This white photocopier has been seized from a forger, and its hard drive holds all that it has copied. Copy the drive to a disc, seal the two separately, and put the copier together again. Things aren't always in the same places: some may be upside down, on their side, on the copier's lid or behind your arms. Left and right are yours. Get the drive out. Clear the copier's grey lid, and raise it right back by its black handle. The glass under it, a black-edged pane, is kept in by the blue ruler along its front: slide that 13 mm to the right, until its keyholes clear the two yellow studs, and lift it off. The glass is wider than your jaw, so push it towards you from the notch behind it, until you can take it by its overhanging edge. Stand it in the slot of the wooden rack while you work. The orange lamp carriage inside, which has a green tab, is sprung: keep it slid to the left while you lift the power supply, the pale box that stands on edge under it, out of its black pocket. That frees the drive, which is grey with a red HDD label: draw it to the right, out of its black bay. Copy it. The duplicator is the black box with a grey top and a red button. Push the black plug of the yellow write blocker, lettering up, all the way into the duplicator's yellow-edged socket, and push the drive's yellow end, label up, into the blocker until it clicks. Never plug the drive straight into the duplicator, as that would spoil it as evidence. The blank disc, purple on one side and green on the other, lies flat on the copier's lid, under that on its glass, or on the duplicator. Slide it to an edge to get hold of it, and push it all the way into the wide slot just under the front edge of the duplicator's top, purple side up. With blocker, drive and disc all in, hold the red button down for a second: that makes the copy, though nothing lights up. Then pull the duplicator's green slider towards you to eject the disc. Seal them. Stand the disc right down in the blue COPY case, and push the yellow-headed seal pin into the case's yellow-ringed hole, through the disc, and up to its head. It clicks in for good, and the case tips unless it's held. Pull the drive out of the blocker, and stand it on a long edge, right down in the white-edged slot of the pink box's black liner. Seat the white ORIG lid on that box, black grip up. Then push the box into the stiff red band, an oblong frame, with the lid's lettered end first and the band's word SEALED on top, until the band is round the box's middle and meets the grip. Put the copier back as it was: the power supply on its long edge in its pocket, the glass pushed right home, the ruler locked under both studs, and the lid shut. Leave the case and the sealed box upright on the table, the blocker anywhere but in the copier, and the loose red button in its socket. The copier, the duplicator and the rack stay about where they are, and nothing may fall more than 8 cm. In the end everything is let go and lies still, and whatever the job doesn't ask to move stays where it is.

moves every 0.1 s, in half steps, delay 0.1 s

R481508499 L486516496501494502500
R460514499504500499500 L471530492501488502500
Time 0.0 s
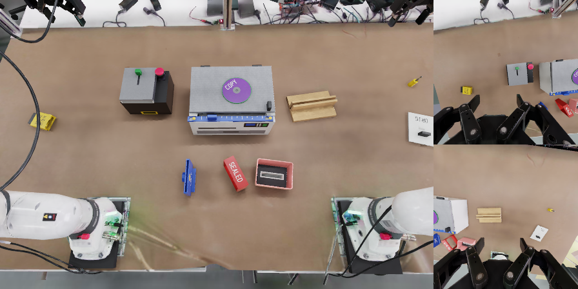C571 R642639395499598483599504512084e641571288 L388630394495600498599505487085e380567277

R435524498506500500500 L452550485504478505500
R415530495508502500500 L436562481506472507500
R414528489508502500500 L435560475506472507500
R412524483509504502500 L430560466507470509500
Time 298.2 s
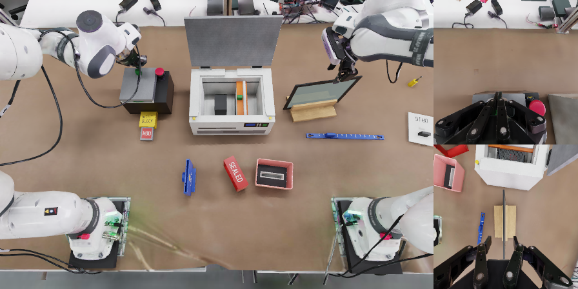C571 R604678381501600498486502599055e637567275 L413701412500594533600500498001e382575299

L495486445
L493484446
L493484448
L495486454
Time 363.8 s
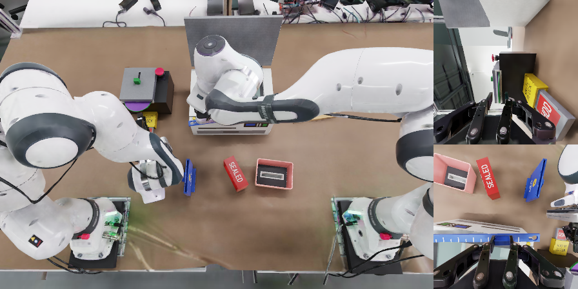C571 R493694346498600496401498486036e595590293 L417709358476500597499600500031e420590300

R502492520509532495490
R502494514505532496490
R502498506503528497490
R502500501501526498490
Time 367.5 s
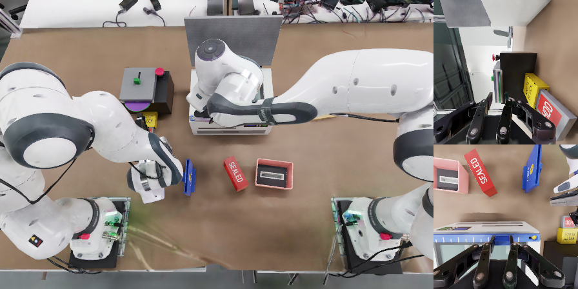C571 R494697349500600500400500501036e594590294 L417709358476500597499600500031e420590300

R499514498
R500516500
R500518500
R498516501
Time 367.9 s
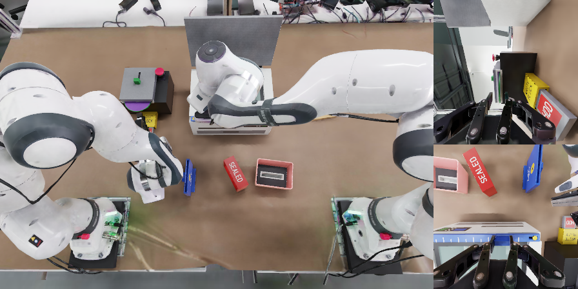C571 R495698349500600501400500501036e594590294 L417709358476500597499600500031e420590300

R498512501
R498506501
R498506501
R498506501
R498506501
R498506501
R498506501
R498506501
R498506501
R498506501
R498506501500500500516
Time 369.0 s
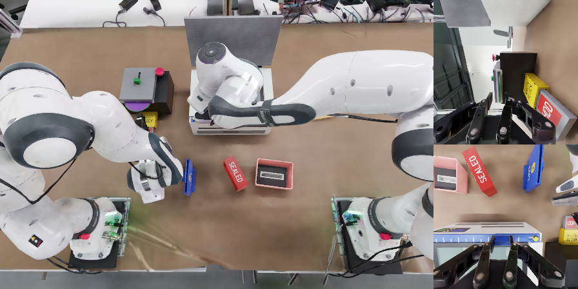C571 R495699349500600500400500501036e594591294 L417709358476500597499600500031e420590300

R498506501500500500516
R498506501500500500516
R498504501500500500511
R498496501
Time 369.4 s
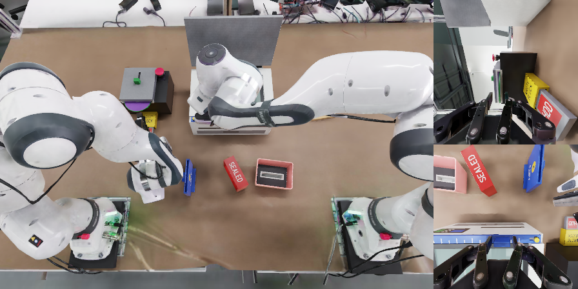C571 R495700349500600500400500502052e593591294 L417709358476500597499600500031e420590300

R498492501
R498492501
R498492501
R498492501
R500492500
R500492500
R501494502
R502494501
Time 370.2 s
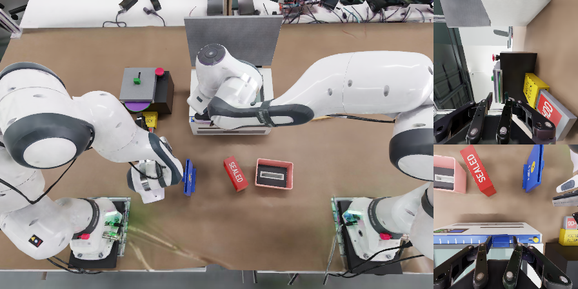C571 R494700349499600500400499502052e593591294 L417709358476500597499600500031e420590300

R504496501
R504498499
R504498499
R503498497
R503498497
R504498499
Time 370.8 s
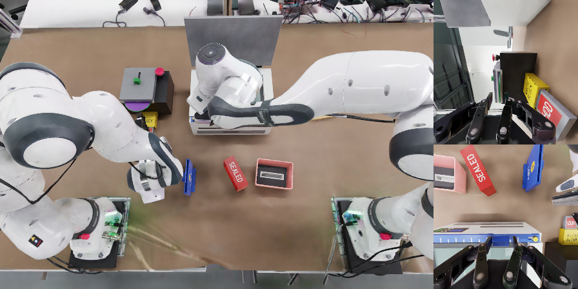C571 R494700349499600500400499502052e593591294 L417709358476500597499600500031e420590300

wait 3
R496490499502498499500
R491482496504496499500
R482484497
R476488496
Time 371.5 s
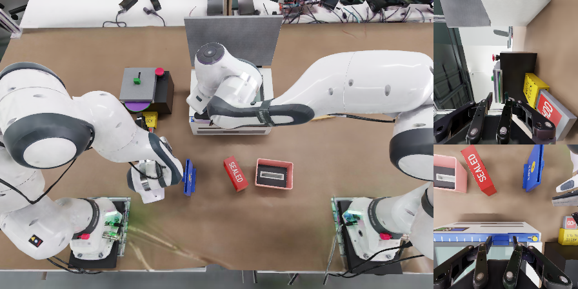C571 R494699349500600501400500501052e593591294 L417709358476500597499600500031e420590300

R474496497
R472502497
R472508497
R469512501
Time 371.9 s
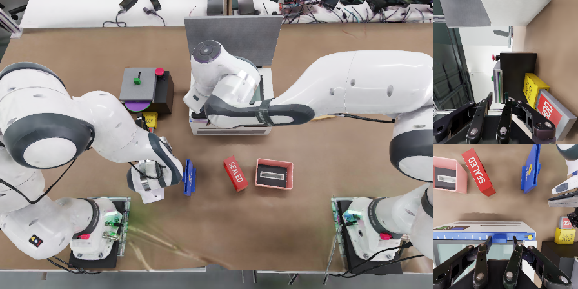C571 R492696349500600502400500500052e593591294 L417709358476500597499600500031e420590300

R467514501
R465514502
R471516500
R477516500
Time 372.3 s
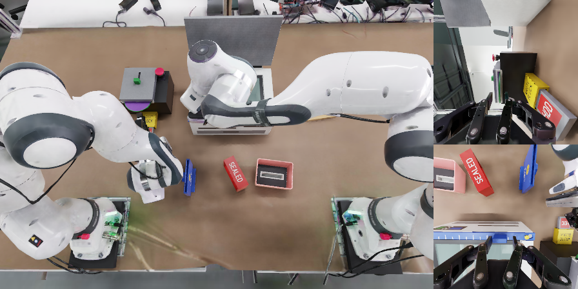C571 R490696349500600502400500500052e592593294 L417709358476500597499600500031e420590300

R481514499
R481514499
R481514499
R481514499
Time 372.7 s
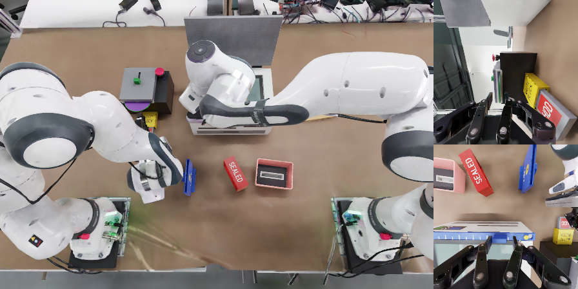C571 R489696349501600502400501500052e591594295 L417709358476500597499600500031e420590300

R481512499
R481512499
R481512499
R481512499
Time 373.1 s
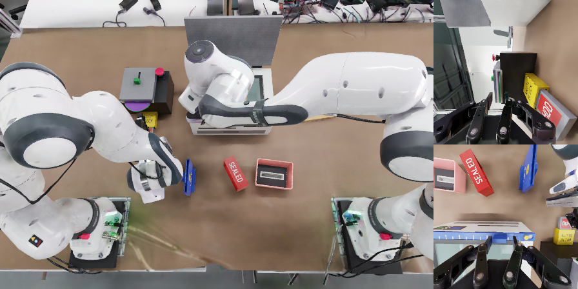C571 R489696349501600502400501500052e591594295 L417709358476500597499600500031e420590300

R496508499
R513506501
R513478501
R515450500
R521416509503500503500
R528386517505500503500
R540368530508500500500
R551364542510498497500
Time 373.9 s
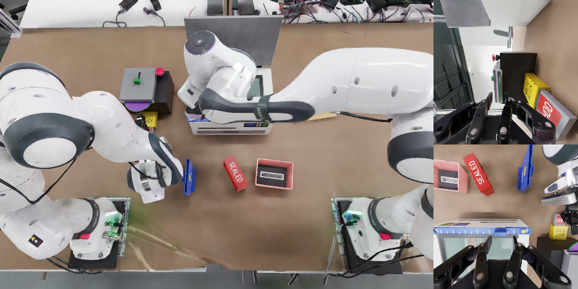C571 R490687351500600504400500501052e593591293 L417709358476500597499600500031e420590300

R563370559511498495500
R570376572513496494500
R578390586513494494500
R583400593511494495500
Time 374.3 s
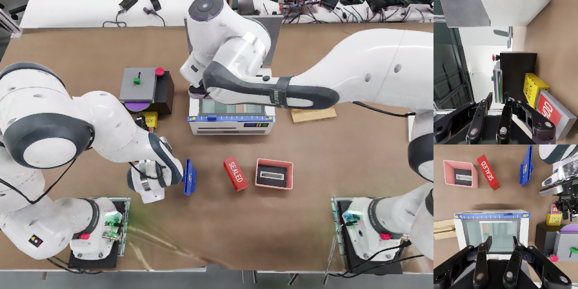C571 R496667360502599510400502503052e597586291 L417709358476500597499600500031e420590300

R579420588509494495500
R572434579507492496500
R566446571507492496500
R548464545503492497500
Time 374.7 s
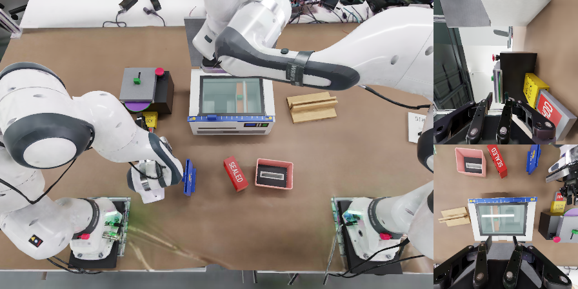C571 R507655374504599516400504503052e601584292 L417709358476500597499600500031e420590300

R549466542503492497500
R553462547503492497500
R562456557506492498500
R554464545504494499500
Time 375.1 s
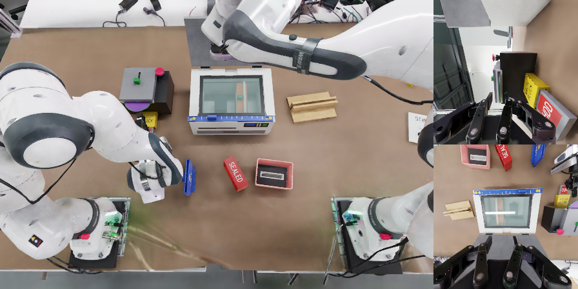C571 R512651382505598519400504503052e603584294 L417709358476500597499600500031e420590300

R557464546502494499492
R560462550502492499492
R566460556504492499493
R554466543501492498500
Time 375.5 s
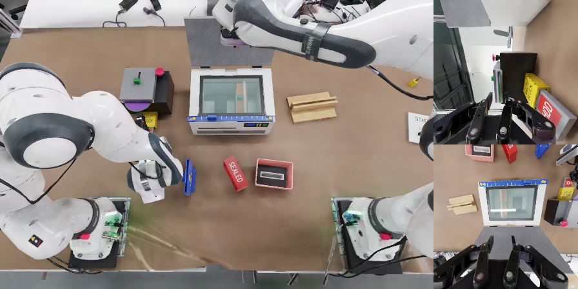C571 R519646391505598521400504503044e605584295 L417709358476500597499600500031e420590300

R556466544502492499500
R557466546502492499500
R560466551502492499500
R566464558502492501500
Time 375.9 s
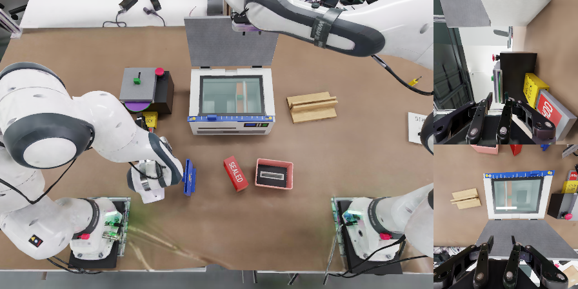C571 R526642399505597524400504503044e607584297 L417709358476500597499600500031e420590300

R569464561501494502500
R561468555501494502500
R557476554499492504500
R548484551499492504500
